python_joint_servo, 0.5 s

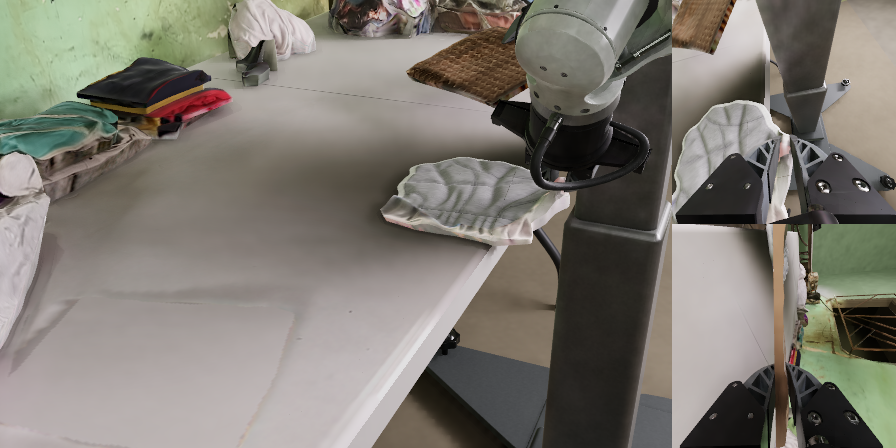R joints -147 -61 104 -109 -100 -45 -39, 186 -169 84, 53 80 -27, 16 22 96, 6. L joints 164 -81 -117 -129 36 -37 -63, 15 195 30, 11 -58 -81, -98 6 -18, 10. Camera -130 916 357, 45 -77 -46, -88 -48 -4
right.servo_j([-2.562, -1.065, 1.820, -1.903, -1.753, -0.787, -0.683])
right.gripper.move(0.006)
left.servo_j([2.855, -1.412, -2.049, -2.249, 0.620, -0.647, -1.104])
left.gripper.move(0.010)

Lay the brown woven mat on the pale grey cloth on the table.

right.servo_j([-2.280, -0.953, 1.442, -2.022, -1.701, -0.837, -0.335])
right.gripper.move(0.000)
left.servo_j([2.946, -1.502, -2.104, -2.235, 0.667, -0.826, -1.075])
left.gripper.move(0.000)
